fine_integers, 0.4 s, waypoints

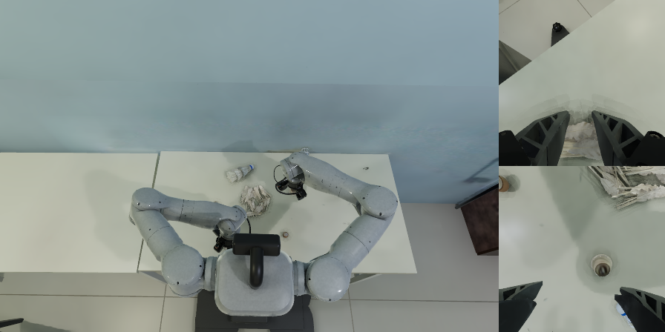R 412 -177 137, 4 -13 -99, 89 46 -3, 78. L 155 126 20, -25 16 -96, 58 81 -1, 23. Camera -116 15 1334, 47 1 -88, 4 -100 1
41169,-17720,13660,15754,25921,-1416,7758,15523,12602,2044,-8711,-27138,-1126,2295

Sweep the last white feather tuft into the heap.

41173,-17709,13664,15756,25904,-1390,7860,17271,11931,1454,-7923,-27560,-1226,2338
